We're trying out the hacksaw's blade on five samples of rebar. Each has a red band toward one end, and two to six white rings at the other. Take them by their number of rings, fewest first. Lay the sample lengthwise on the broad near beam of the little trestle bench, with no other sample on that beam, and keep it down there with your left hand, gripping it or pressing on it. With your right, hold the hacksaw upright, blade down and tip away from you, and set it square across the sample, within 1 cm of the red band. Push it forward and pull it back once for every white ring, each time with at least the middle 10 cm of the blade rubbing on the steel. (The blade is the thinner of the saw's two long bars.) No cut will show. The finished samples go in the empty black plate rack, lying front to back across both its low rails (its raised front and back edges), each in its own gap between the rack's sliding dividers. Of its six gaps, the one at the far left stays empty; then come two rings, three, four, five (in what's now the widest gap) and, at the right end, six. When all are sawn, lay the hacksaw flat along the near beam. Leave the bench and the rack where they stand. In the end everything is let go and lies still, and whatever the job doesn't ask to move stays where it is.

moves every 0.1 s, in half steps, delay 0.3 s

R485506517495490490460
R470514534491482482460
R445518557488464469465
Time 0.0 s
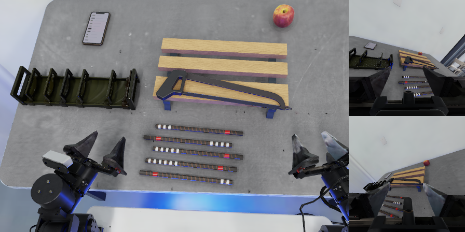C565 R560666316469514594587545522091 L443670320542516589587464466090

R428516576490452456484
R416518586487444451494
R414520589487442449500
R414528589485442447500
R414538585481440447500
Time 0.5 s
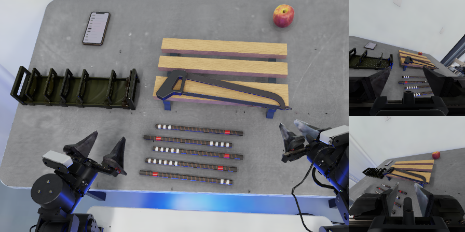C565 R547673330452539578587528540043 L443670320542516589587464466090

R416544582479440447500
R420544580477440447500
R424548576475442447500
R428550572473444445500
R439548557475450451500
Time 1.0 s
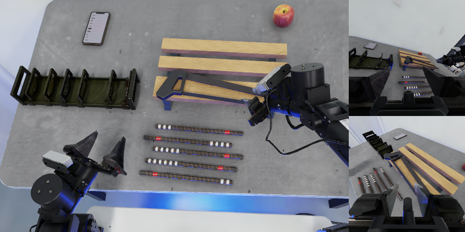C565 R527680354445571544566505575042 L443670320542516589587464466090

R450546541476456457500
R469536524480468469500
R482532509483476477500
R494520496487488487500
R501516488490494493500
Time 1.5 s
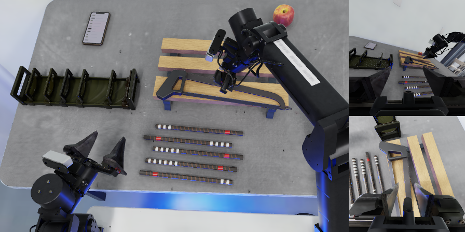C565 R511688372462591515536499593042 L443670320542516589587464466090

R501512488494498496500
R498512494
R498512494
R498510494
R498510494
